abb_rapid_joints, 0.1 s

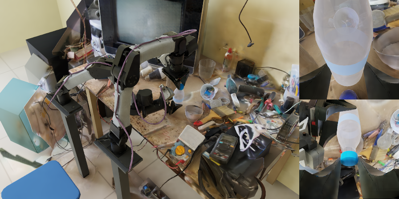R joints -4 99 97 -75 -12 -91, 363 -256 199, 23 19 -95, 97 -6 22, 30. L joints -61 147 81 72 -41 20, 395 -228 64, 94 -33 8, -30 -91 -27, 53. Camera -392 -822 894, 54 55 -64, 71 -70 0
T_ROB_R: MoveAbsJ [-4.4,99.3,96.7,-75.0,-12.3,-90.8], vmax, fine, tool0;
T_ROB_R: g_MoveTo 29.9;
T_ROB_L: MoveAbsJ [-60.8,146.7,80.9,71.9,-40.9,19.5], vmax, fine, tool0;
T_ROB_L: g_MoveTo 53.3;

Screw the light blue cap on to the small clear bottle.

T_ROB_R: MoveAbsJ [-3.4,98.0,95.2,-74.1,-11.6,-92.5], vmax, fine, tool0;
T_ROB_R: g_MoveTo 0.0;
T_ROB_L: MoveAbsJ [-60.8,146.4,80.8,72.5,-40.9,19.5], vmax, fine, tool0;
T_ROB_L: g_MoveTo 12.2;
